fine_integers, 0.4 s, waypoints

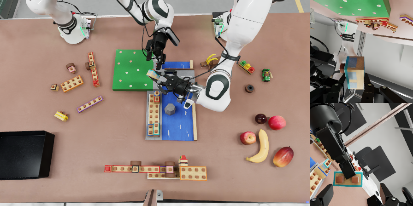R 372 15 244, 98 -22 -2, -10 -52 85, 84. L 429 24 235, -46 -89 -5, 88 -44 -18, 32. Camera 855 34 1047, -33 -1 -94, 0 100 -2
37239,1473,24400,16691,6936,14421,8405,42915,2412,23458,15450,11447,-16371,3201

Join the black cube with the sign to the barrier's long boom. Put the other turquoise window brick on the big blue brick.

37043,1253,24671,16848,6929,14368,8422,43560,1220,25424,15039,11215,-16231,2
